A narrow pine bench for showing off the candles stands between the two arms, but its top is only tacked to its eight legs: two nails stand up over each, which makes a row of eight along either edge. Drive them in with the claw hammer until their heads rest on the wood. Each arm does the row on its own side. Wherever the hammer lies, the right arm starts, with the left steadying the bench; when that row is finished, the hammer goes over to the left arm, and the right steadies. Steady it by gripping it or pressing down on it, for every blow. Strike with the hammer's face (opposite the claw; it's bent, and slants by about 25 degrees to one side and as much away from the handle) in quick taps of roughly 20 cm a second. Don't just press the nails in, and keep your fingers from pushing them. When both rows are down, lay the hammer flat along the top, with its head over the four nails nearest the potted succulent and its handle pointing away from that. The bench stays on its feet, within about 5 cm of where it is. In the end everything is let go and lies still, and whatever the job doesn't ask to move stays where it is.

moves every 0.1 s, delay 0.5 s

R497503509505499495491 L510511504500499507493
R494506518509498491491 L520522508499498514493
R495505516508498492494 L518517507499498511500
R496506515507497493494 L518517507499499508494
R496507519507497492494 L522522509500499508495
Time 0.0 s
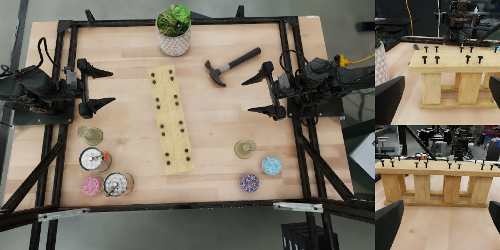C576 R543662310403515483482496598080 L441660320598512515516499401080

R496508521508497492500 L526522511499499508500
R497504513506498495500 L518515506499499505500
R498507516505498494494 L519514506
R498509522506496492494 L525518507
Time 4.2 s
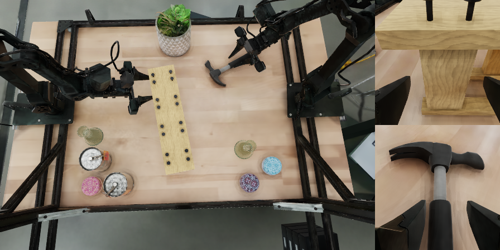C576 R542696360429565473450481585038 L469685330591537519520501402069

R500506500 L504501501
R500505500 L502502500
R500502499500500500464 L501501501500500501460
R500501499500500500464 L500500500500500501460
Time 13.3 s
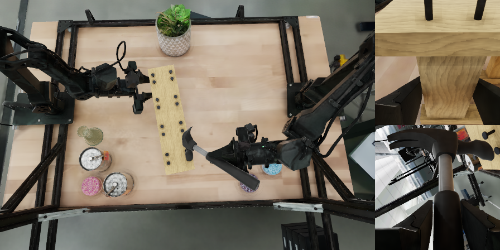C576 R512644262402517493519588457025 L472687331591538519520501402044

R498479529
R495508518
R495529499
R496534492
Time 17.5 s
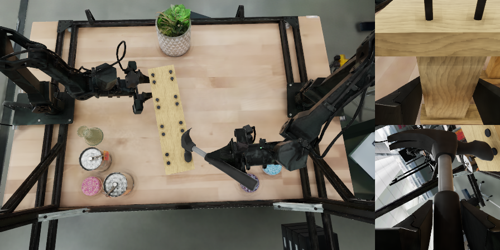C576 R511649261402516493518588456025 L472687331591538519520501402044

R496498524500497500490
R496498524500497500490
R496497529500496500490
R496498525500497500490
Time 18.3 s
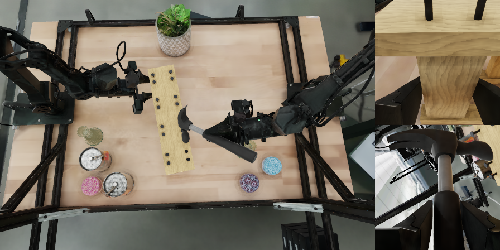C576 R510641278402518487522587457025 L472687331591538519520501402044

R497534493
R501501500
R504471507
R501489503
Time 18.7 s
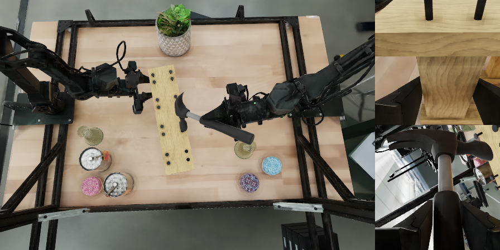C576 R508641286403518484523587457025 L472687331591538519520501402044

R498518496
R497533493
R501501500
R504471507
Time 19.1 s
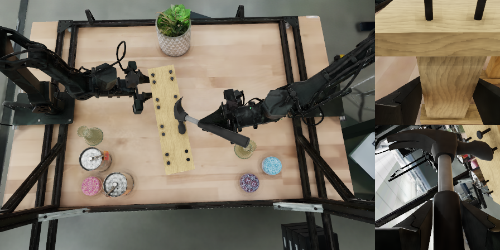C576 R508646285403518484523587457025 L472687331591538519520501402044

R501489503
R497518496
R497532493
R501497500
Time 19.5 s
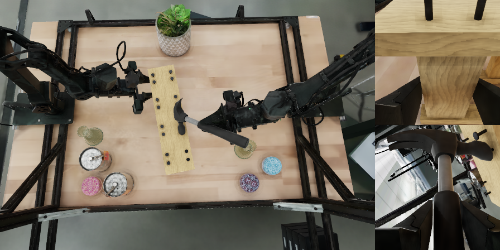C576 R507648284403516484522587456025 L472687331591538519520501402044

R505467508
R501467519
R497479527
R495507516
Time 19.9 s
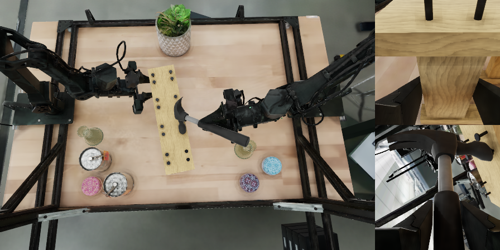C576 R507649284403516483522587456025 L472687331591538519520501402044

R496526499
R497532492
R500500501
R504472507
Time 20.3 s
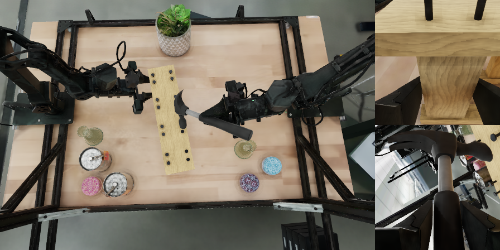C576 R507641289403518484523587457025 L472687331591538519520501402044

R502489503
R498517495
R496532492
R500501500
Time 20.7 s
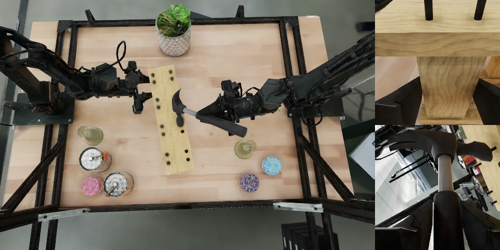C576 R506647291403516484522587456025 L472687331591538519520501402044

R505472508
R502490503
R497518495
R497532493
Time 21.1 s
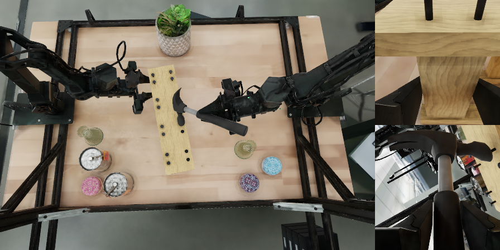C576 R506647291403517484523587457025 L472687331591538519520501402044

R501498501
R505467507
R503459506
R501462502
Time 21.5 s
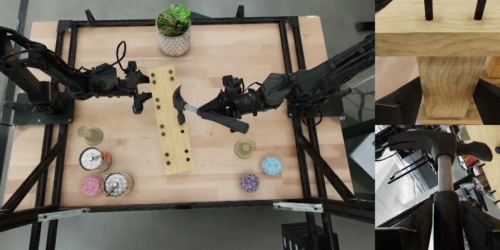C576 R507646292403518484523587457025 L472687331591538519520501402044

R500479499
R500493500
hold
hold
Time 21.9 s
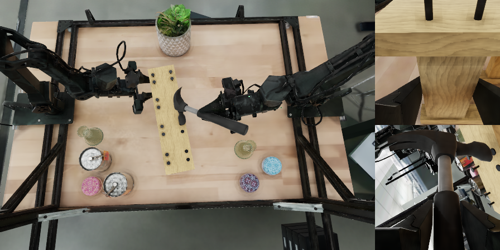C576 R507644292403519484524587457025 L472687331591538519520501402044

hold
hold
R497502514500503500490
R494506527501506500490
